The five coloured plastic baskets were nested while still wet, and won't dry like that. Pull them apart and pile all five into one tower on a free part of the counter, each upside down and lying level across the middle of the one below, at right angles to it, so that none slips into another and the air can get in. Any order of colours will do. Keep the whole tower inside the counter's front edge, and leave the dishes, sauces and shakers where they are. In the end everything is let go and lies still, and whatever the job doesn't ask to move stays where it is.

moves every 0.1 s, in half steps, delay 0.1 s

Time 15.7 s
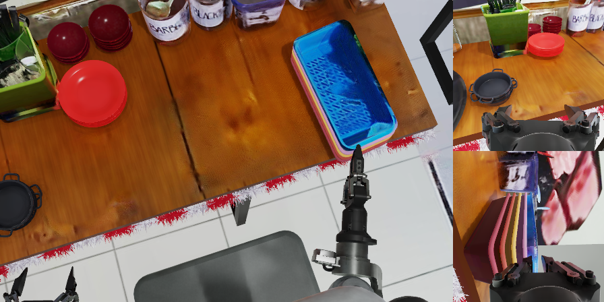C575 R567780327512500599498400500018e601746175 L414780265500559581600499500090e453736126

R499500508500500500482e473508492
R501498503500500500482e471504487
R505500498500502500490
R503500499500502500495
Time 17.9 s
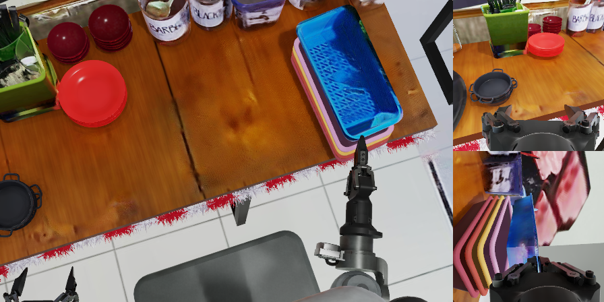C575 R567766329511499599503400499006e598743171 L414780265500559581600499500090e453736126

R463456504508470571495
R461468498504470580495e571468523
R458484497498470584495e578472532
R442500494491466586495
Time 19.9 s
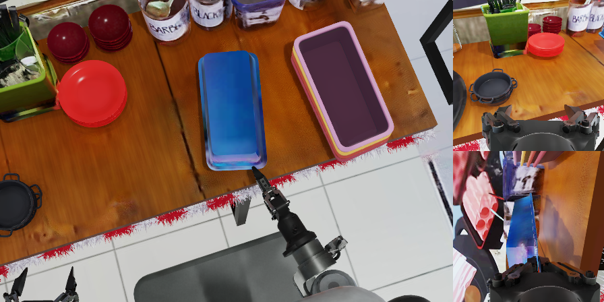C575 R514793320449510585509599494006e601753182 L414780265500559581600499500090e453736126

R488520501496500509495
R495506502
hold
hold
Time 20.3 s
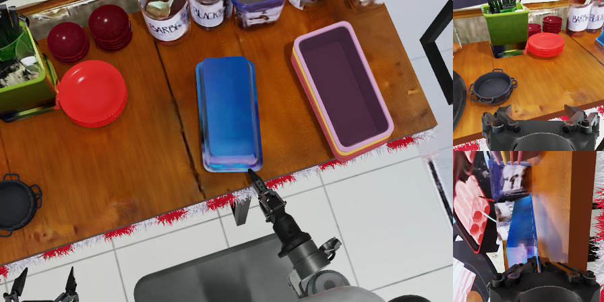C575 R513797320449510585503599490006e598755183 L414780265500559581600499500090e453736126

hold
hold
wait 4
R502514505
R502528510
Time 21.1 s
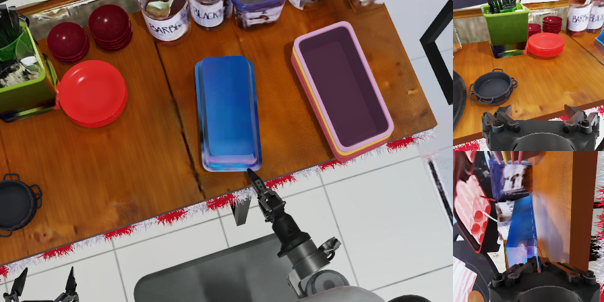C575 R513797320448510585502599490006e598755183 L414780265500559581600499500090e453736126

R503528508491500491514
R503518503482500486507
R503506503478500481505
R504510500475500478500
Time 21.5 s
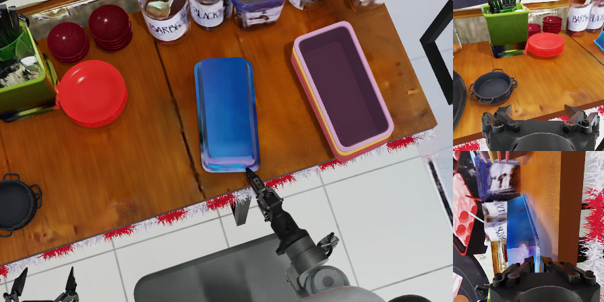C575 R512803321449522583509598480014e598756184 L414780265500559581600499500090e453736126

R504504502478498480500
R502502501481498483500
R502496505491500491500
R500492504
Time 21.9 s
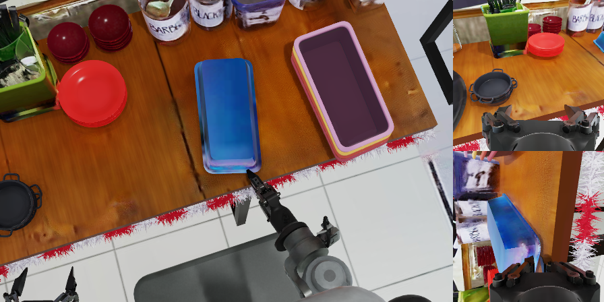C575 R513806321453541578522591465013e599756185 L414780265500559581600499500090e453736126

R509500491501496498506
R513502481501494498506
R539500467506492487500
R559498456512488477500
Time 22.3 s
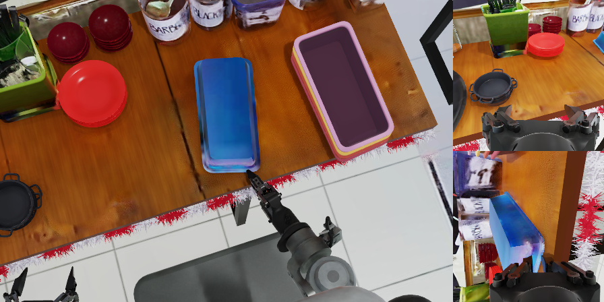C575 R514805319451540577524591467018e602754185 L414780265500559581600499500090e453736126

R580496463525488454500
R595496478533488436500e538436469
R592490486534486432500e528442471
R597490493533488431500
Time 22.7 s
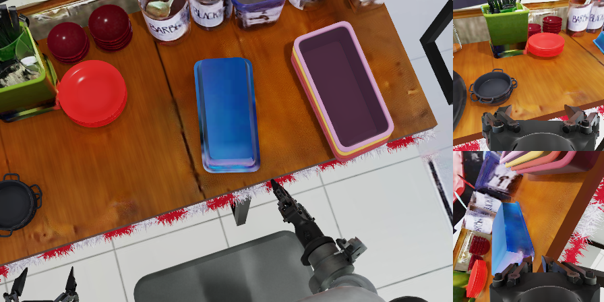C575 R528802314458540581557581489019e612742180 L414780265500559581600499500090e453736126

R596490494531486430500
R593490497530482428500
R593490502529480425500e525450489
R592486504529480423500e517452486
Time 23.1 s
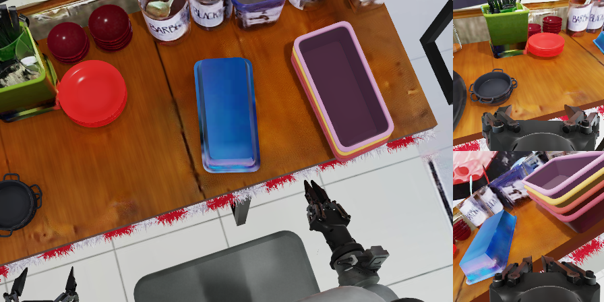C575 R546799313469539587590542514019e619732179 L414780265500559581600499500090e453736126

R597488508529482423500
R594490509527478424500
R594486515528476423500
R593484517530474422500
